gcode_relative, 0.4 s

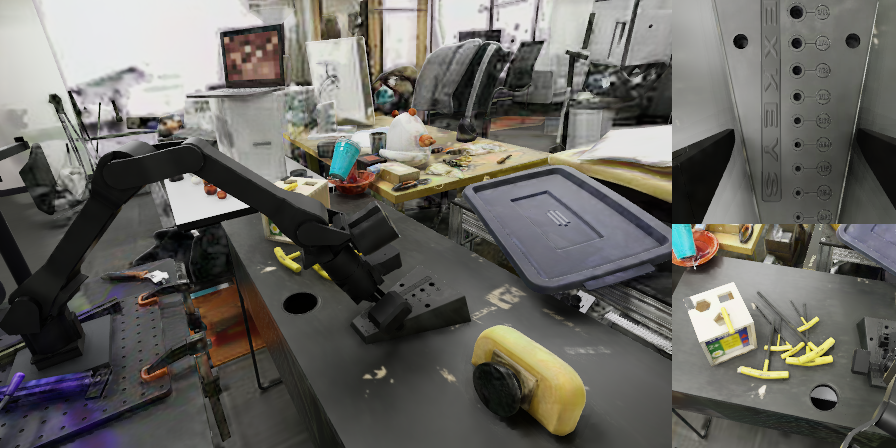R 517 -200 28, 52 -1 -86, -3 -100 0, 86. Camera 212 -640 464, 41 81 -43, 87 -48 -8

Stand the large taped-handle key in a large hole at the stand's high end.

G91 G1 X-5.6 Y0.4 Z22.5 A0.0 B0.0 C0.3 S86.0
